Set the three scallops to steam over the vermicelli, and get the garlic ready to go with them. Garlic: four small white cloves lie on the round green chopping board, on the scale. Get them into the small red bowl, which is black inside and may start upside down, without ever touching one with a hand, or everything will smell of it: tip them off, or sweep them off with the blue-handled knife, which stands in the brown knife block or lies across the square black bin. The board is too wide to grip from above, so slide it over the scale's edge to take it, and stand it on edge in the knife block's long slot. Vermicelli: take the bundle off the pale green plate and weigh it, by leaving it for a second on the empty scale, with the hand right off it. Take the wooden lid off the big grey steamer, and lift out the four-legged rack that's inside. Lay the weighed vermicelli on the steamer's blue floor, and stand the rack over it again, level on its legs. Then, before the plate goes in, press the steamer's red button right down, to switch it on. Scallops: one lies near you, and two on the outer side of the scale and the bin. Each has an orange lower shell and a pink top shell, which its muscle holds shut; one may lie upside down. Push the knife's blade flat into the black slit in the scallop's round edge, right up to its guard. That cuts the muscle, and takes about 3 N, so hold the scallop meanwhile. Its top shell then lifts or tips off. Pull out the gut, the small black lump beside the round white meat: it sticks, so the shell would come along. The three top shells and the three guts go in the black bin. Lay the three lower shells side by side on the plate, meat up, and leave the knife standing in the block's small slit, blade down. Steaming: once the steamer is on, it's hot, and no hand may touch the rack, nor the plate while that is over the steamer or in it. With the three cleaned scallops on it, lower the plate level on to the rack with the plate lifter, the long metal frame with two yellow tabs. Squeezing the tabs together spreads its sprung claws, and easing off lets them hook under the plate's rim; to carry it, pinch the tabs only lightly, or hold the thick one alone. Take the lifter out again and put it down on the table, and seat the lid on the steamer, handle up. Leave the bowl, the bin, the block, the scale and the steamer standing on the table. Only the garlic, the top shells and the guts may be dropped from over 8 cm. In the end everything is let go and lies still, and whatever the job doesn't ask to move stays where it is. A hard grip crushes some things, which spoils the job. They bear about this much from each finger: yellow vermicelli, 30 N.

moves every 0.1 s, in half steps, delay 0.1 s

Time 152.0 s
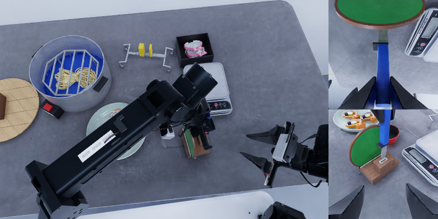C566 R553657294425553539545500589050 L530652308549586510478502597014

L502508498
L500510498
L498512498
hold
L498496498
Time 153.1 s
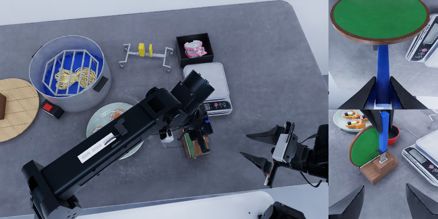C566 R553657294425553539545500589050 L530655307550586511478501597014

hold
hold
hold
L500512500
L500520502
L500530502
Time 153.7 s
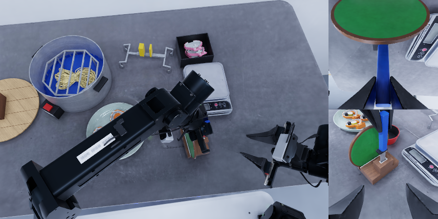C566 R553657294425553539545500589050 L530656307550586511478501597014

L500532502
L500532502
L500530502
L500518500
L500506502
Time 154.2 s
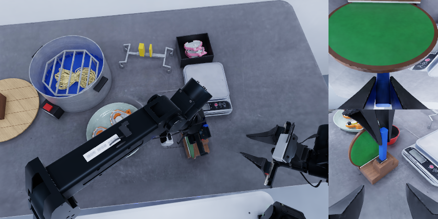C566 R553657294425553539545500589050 L530664307550586511478501597015

hold
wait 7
L502500498500500502521
L502498498500500502521
L488478497500500502517
L473462493
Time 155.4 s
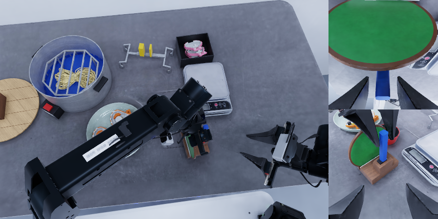C566 R553657294425553539545500589050 L530663308550586511478501597033

L459430492511504495500
L455408491522510486500
L448414493542526478500
L448428499557540474500
L429468507566562487500
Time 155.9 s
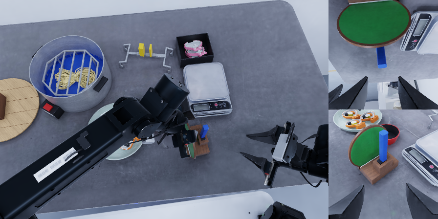C566 R553657294425553539545500589050 L520648305557581518484490598034

L412500513570578503500
L398526512571586515500
L394532509570588519500
L397530505572590520500
L393532505572590522500
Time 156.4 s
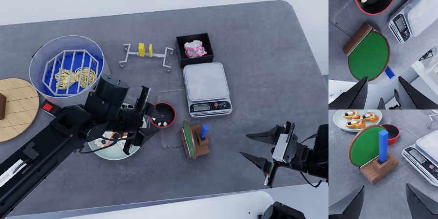C566 R553657294425553539545500589050 L496649306567572519541444572034

L393534505572590522500
L391536505572590522500
L393536503572592524500
L393534503570592523500
L393536503570592523500
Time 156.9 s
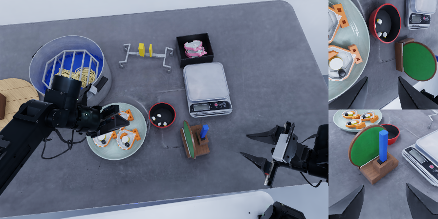C566 R553657294425553539545500589050 L469658307564576514577436497034

L391538503570592521500
L413554503559580516500
L434570501547566513500
L468572501527540507500
L489566505516520502500
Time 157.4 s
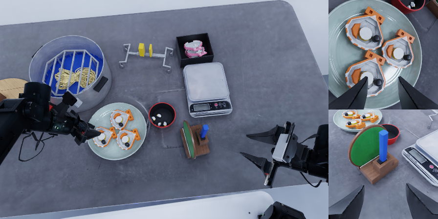C566 R553657294425553539545500589050 L447673307559580511564461434034

L501538506508506499500
L501512506
L503496506
L504496502
L504496502
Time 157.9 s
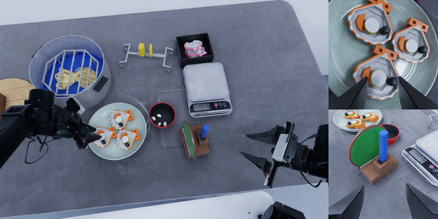C566 R553657294425553539545500589050 L446680307559580512561465429034

L504496502
L504496500
L504496500
L502496500
hold
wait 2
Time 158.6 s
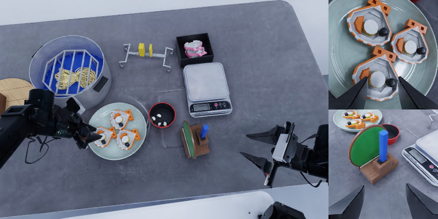C566 R553657294425553539545500589050 L446679307560579512561465429034

R472498495500502500470 L500498500500500500465
R445496490500504500470 L500500500500500500465
R407494486496510498482 L500500500500500500479
R381494488492516497500
R366488496494524499500 L504516500
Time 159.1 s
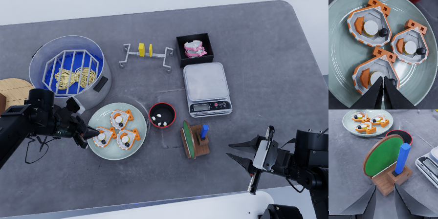C566 R539657289424554536541497591021 L446679307560579512561465429000

R361488506494530501500 L508532501
R359492518496532504500 L506538501500500502500
R357494525500530504500 L502534502
R356498535502526504500 L488526503501498510500
R355502541504522504500 L478524502498498518500
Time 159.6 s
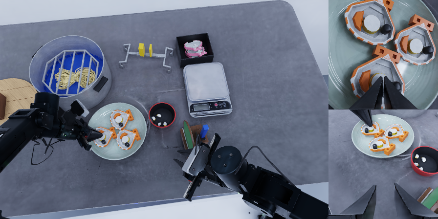C566 R504658287431560540550500587021 L447685307560579512561465428000

R356512547504520504500 L482516502498498516500
R358518550504518504500 L486514501499498512500
R366524548502516504500 L488514499497498508500
R372530549502512504500 L488512499499500508500
R391544547499506506500 L488512499499500508500
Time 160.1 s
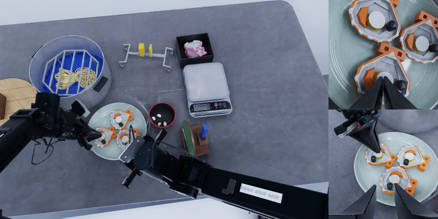C566 R470665295435561546557500582021 L446685307557581512562468429000

R409560545499498506500 L488514499499500508500
R430558537499494506500 L488512499499500508500
R442550532499492506500 L488512499499500508500
R466524521502496504500 L490512499499500508500
R487506513 L490512499499498508500
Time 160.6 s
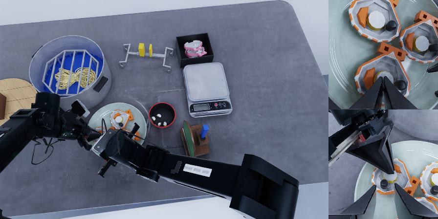C566 R452678302433562541554503584021 L446685307557581512562468428000

R495496510 L490510499499498508500
R497498508 L490510499499498508500
R499500508 L490510499497498508500
R499500508 L488510499497498508500
R499502506 L488510499497498506500
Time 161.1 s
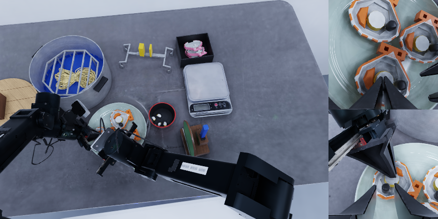C566 R451678303432561541554504584021 L446685308557582513562468428000

R501504506 L490510499497498506500
R502502504 L490510499499498506500
L490510499499498506500
L490510499499498506500
L490510499497498506500
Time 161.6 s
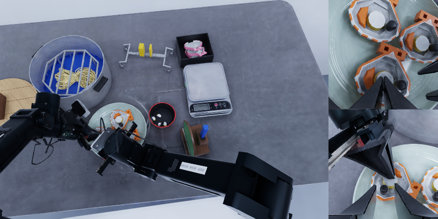C566 R451678303432560542554503584021 L446686308557582513562468428000

L490510499497498506500
R489518505496500498500 L490510499497498506500
R477534512492500495500 L490510499499498506500
R481540506494500495500 L490510499499498506500
R492536499 L490510499499498506500
R496518496 L490510499497498506500
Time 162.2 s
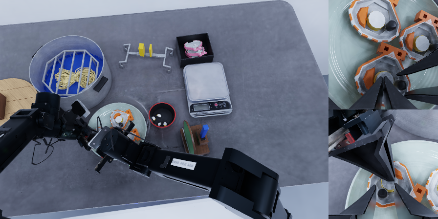C566 R449684305434563541555503584021 L446686308556582513562468428000

R496506496 L490510499497498506500
R496498496 L490510499497498506500
R496498496 L490510499499498506500
R496500496 L490510499499498506500
R498500496 L490510499497498506500
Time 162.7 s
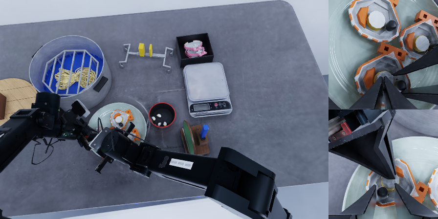C566 R449685306434563541555503584021 L446685308557582512562468428000

L490510499497498506500
L490510499497498506500
L490510499499498506500
L490510499499498506500
L490510499499498506500
L490510499497498506500
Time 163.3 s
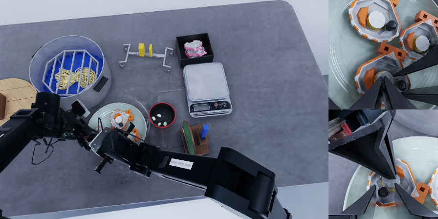C566 R448685305434563541555503583021 L446686308557582513562468428000

L490510499497498506500
R500498500498500500487 L490510499497498506500
R500498500498500500487 L490510499499498506500
R500500500500500500493 L490510499499498506500
L490510499499498506500
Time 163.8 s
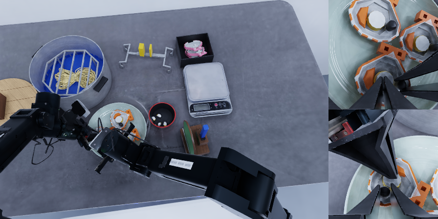C566 R448685305434563541555504584012 L446686308557582512562468428000

L490510499497498506500
L490510499497498506500
R498494502500500500505 L490510499497498506500
R494488501 L490510499497498506500
R494482501 L490510499499498506500
R496476502 L490510499499498506500
R496466504 L490510499499498506500
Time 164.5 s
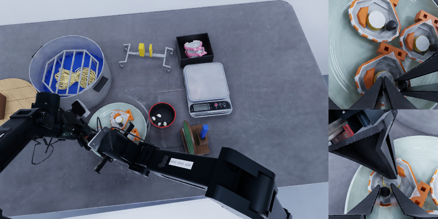C566 R448685305435564540555504583012 L446686308557582512562468428000

R496460504 L490510499497498506500
R498476502 L490510499497498506500
R502494500 L490510499497498506500
L490510499499498506500
L490510499499498506500
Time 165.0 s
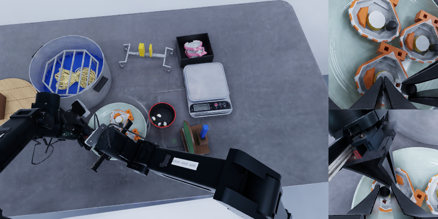C566 R447679305434563541555504583012 L446686308557582512562468428000

L490510499499498506500
L490510499497498506500
L490510499497498506500
L490510499497498506500
L490510499497498506500
L490510499499498506500
L490510499499498506500
L490510499499498506500
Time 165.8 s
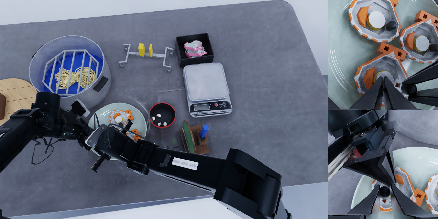C566 R448680305434563541555504583012 L446686308557582512562468428000

L490510499497498506500
L490510499497498506500
R509472493500500500490 L490510499497498506500
R519444488 L490510499497498506500
R548428517500502500490 L490510499499498506500
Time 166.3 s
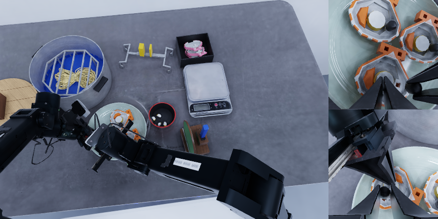C566 R449676305434563541555504583012 L446685308557582512562468428000

R576434546498504498490 L490510499499498506500
R599470595499510494490 L504500498498500498500
R604496619499512492490 L516490498499502488500
R603514627497510492490 L528480497500502478500
R601512627497508492490 L539470496501504468500
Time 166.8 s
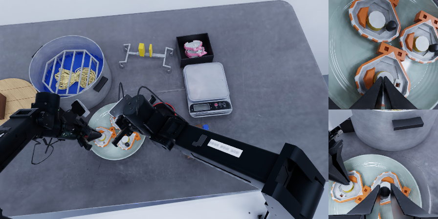C566 R468666323438564545561504579012 L446685308557581512562467428000

R597506627499506494490 L545456497502504466500
R597510627499506494490 L546442499502504464500
R598512625497508494490 L555432498505506468500
R598512625497508494490 L565430495507508473500
R598510625497508494490 L581446490511510473500
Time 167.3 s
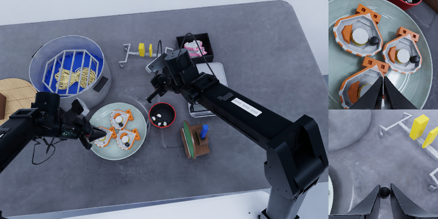C566 R493666355445567550569502573012 L453680307568573512555461426000

R598512625497508494490 L590462487511512471500
R592516616495506493490 L565472493508508477500
R587522610494506495490 L534472500504504480500
R554548564494502497490 L518472502502502484500
R524572525 L516474498502502484500
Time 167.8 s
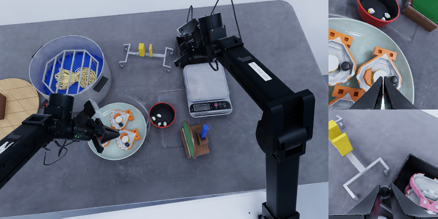C566 R516668384453570554575499566012 L463677305573568512549461422000

R496554502 L518474498501504486500
R490524501 L518474498499504486500
R494502503 L514478497501504488500
R496502502 L509486495499502492500
R496502502 L504492496
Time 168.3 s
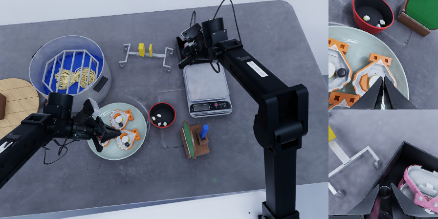C566 R517676385453571552574500567012 L465675305576564511546459421000

R498504500
R500504500
hold
hold
hold
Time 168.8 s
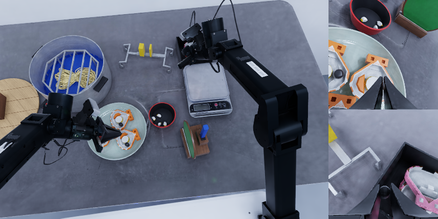C566 R517676385452571552574501567012 L465674305577563511545458421000

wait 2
R500500500500500500514
R500500500500500500509
R505474494500500500507 L504516500
R509448487 L506532501
R497434447 L508546501
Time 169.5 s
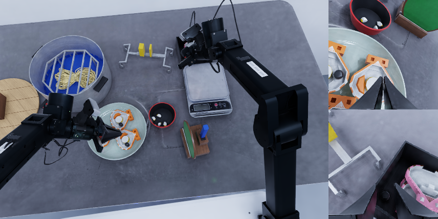C566 R517675385452572551574501567021 L465675305577562511545458421000

R483430416504498502500 L508548501
R459458387 L506542503
R443482375506498503500 L502536502
R441492373506500503500 L493532505503498508500
R444488378508502505500 L485528507503496514500
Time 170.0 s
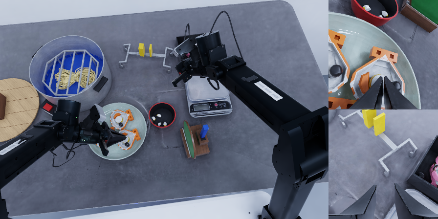C566 R509667360450571550571500570021 L467684305578562511545458421000

R446484380508502505500 L487520507501496512500
R448486380506502505500 L490516503501496510500
R448486380505504507500 L490516503501496508500
R448488378505504507500 L490516503501498508500
R448488378505504507500 L490516503499498508500
